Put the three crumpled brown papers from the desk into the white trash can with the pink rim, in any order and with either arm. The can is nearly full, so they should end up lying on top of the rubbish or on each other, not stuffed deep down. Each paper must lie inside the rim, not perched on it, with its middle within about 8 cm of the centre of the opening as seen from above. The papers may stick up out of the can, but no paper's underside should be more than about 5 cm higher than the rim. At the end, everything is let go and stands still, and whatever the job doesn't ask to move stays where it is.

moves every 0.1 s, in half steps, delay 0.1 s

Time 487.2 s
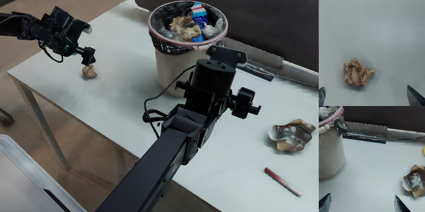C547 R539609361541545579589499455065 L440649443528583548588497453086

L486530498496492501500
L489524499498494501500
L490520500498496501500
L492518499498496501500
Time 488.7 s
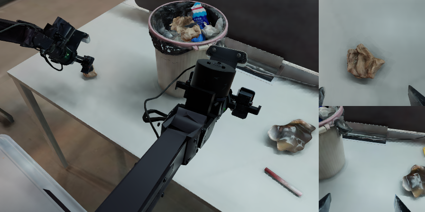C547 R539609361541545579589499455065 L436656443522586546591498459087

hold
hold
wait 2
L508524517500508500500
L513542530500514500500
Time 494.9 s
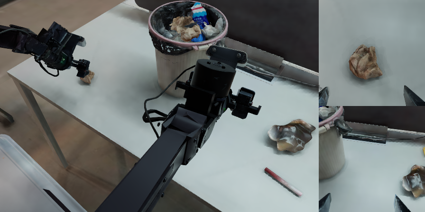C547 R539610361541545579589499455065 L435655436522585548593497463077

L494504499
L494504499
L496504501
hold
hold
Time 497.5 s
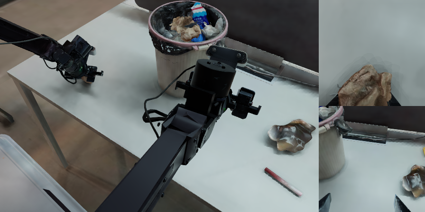C547 R539610361541545579589499455065 L438673446510588547598499483037

L501500502500500500464
L503500500499500498464
hold
hold
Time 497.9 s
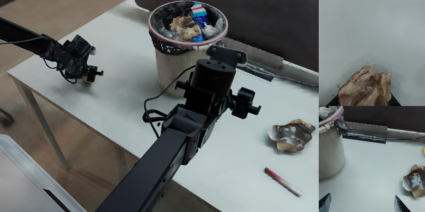C547 R539610361541545579589499455065 L439673446510588547598498482037

hold
hold
L504470495502502499490
L508440491
L529406488508514494490
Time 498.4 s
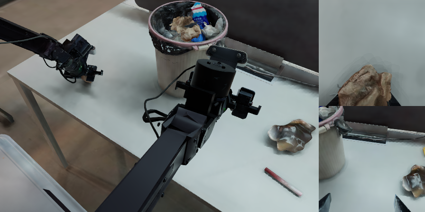C547 R539610361541545579589499455065 L439668446511588547598498481037

L544394481511526491490
L558396473514534492490
L566398474515536491490
L573402474515536491490
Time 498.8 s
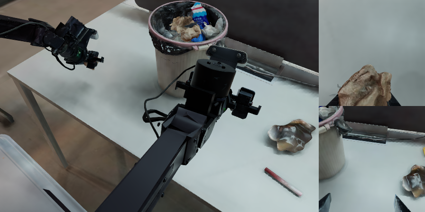C547 R539610361541545579589499455065 L449648441526582551593494464037

L576404474514534489490
L579406472514534489490
L579406472515534491490
L580406473515534491490
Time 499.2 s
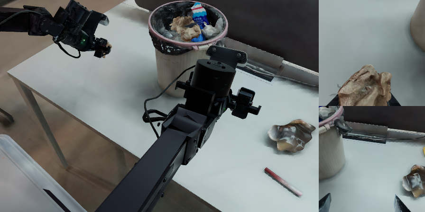C547 R539610361541545579589499455065 L464630436542575551582492444037

L582408472515536491490
L582414472514536492490
L582412472514536492490
L581412470514536489490
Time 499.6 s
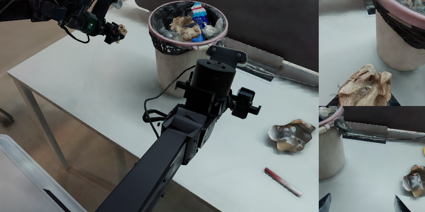C547 R539610361541545579589499455065 L479612431558566547568493427037

L581412470514536489490
L582412469515534491490
L581412468515534491490
L549448478509522495490
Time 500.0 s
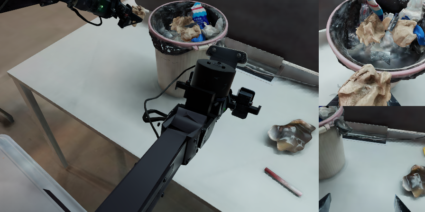C547 R539610361541545579589499455065 L495595427572557539550496414037

L517484489503510500490
L502500496
L503498498
L503492498
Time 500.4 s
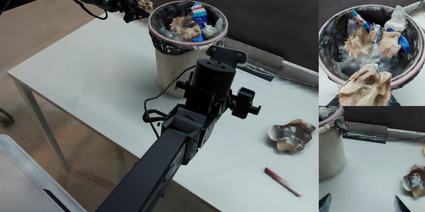C547 R539610361541545579589499455065 L496593425573558537547497412037

L503494498
L502496499
L503496498
L502496499
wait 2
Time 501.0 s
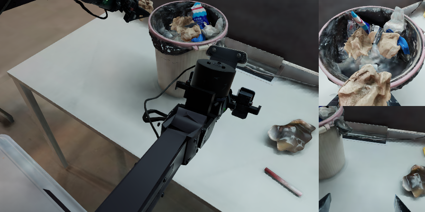C547 R539610361541545579589499455065 L497593425573557537546497412036

hold
L519510508
L537520515
L553534522
L558538526
L543524520
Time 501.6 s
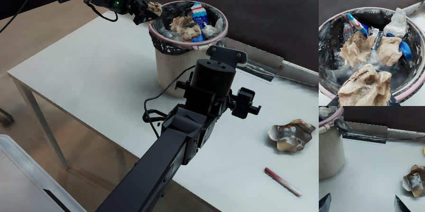C547 R539610361541545579589499455065 L506598429574557536546497411036

L541526517
L542524518
L541532521500500500490
L523524513
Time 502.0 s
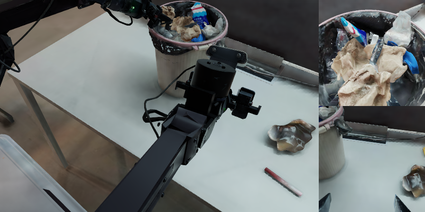C547 R539610361541545579589499455065 L514603432574556536546497411036

L517516509
L519512511
L519520511
L515522509
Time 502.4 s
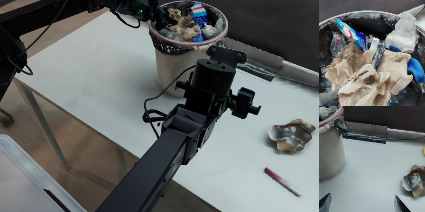C547 R539610361541545579589499455065 L518606434575556536546497411036

L509516505
L509514505
L509514505
L509516505
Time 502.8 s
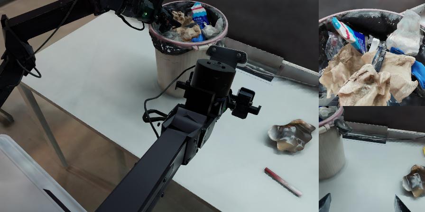C547 R539610361541545579589499455065 L521608435575556537546497411036

L506514505
L502510503
L498506501
L498504501
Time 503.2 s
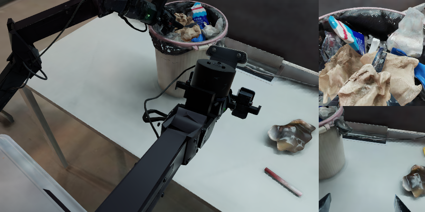C547 R539610361541545579589499455065 L522609436574556536546497411036

L498504501
L498506501
L497506500
L498504501
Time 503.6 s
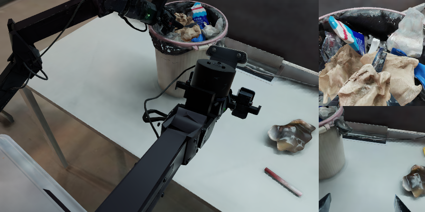C547 R539610361541545579589499455065 L522609436574556536546497411036

hold
hold
hold
hold
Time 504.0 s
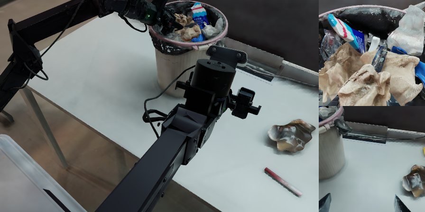C547 R539610361541545579589499455065 L521610436574557536546497411036

L500500500500500500521
L500500500500500500521
L500500500500500500517
hold
hold
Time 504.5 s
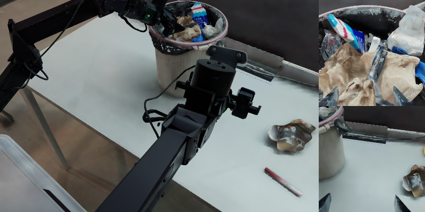C547 R539610361541545579589499455065 L521610436574557536546497411055

hold
hold
L485480494
L471460485
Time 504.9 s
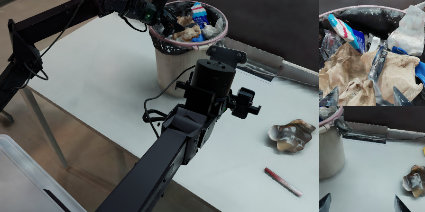C547 R539610361541545579589499455065 L521610436573558536546497411055

L448438475
L436424469
L436432469500500497500
L442448471
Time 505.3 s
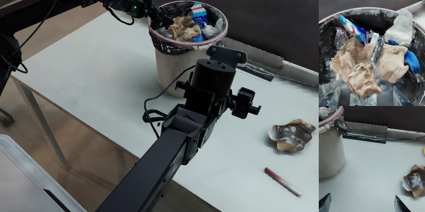C547 R539610361541545579589499455065 L510598430573557536546497411055

L449466473498500501500
L468480484
L472486486
L471490485
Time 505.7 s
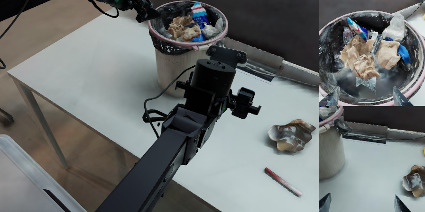C547 R539610361541545579589499455065 L503594427573559536546497411055

L472482486500500500500
L477478487
L481488489
L483494491
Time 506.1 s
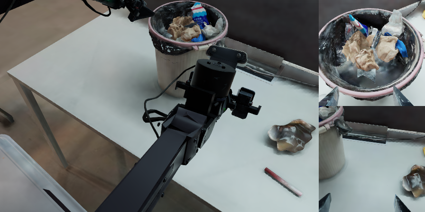C547 R539610361541545579589499455065 L498591425573558536546497411055

L484494492500500503500
L484490492
L484490492
L487490493
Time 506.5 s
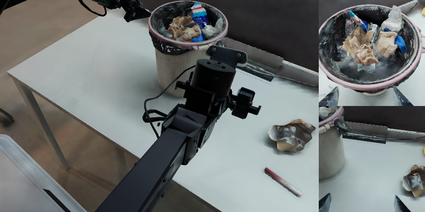C547 R539610361541545579589499455065 L496590424572560535546497411055

L492494496
L496498498
L496498498
L496498498
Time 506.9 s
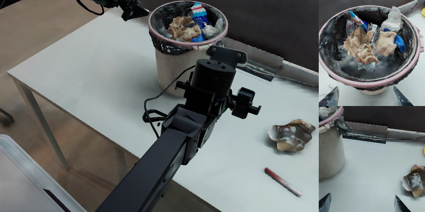C547 R539610361541545579589499455065 L495590423572560535546497411055

L497496500
L499496498
hold
hold
hold
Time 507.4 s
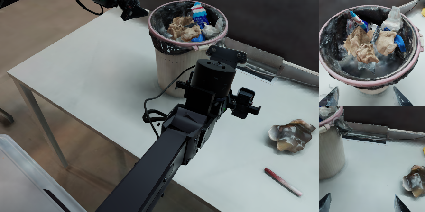C547 R539610361541545579589499455065 L495590423572559536546497411055

hold
hold
hold
hold
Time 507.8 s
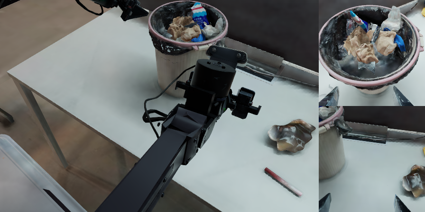C547 R539610361541545579589499455065 L495590423572559536546497411055

hold
hold
hold
hold
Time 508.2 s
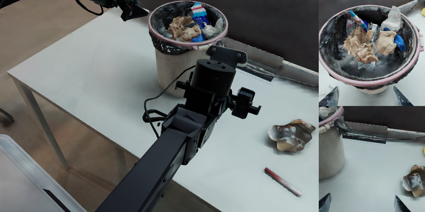C547 R539610361541545579589499455065 L495590423572559536546497411055

hold
hold
hold
hold
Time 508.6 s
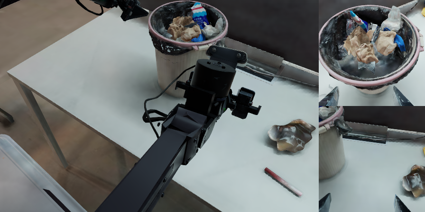C547 R539610361541545579589499455065 L495590423572559536546497411055

done
